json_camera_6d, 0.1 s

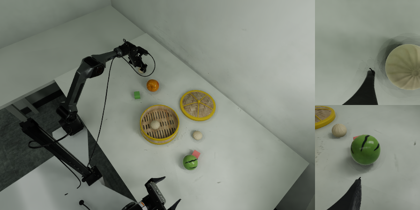R 51 353 786, 75 -24 61, 57 71 -42, 100. L -117 -251 1285, 18 34 92, 75 55 -35, 76. Camera 977, 0 -55 -84
{"right": {"position": [0.051, 0.353, 0.786], "rotation": [0.331, -0.667, -0.668, 0.566, 0.707, -0.425], "gripper": 0.100}, "left": {"position": [-0.117, -0.251, 1.285], "rotation": [0.631, -0.760, 0.159, 0.754, 0.552, -0.355], "gripper": 0.076}}

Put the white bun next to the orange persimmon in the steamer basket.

{"right": {"position": [0.051, 0.353, 0.786], "rotation": [0.331, -0.667, -0.667, 0.566, 0.706, -0.425], "gripper": 0.100}, "left": {"position": [-0.113, -0.247, 1.299], "rotation": [0.627, -0.765, 0.149, 0.756, 0.550, -0.356], "gripper": 0.078}}
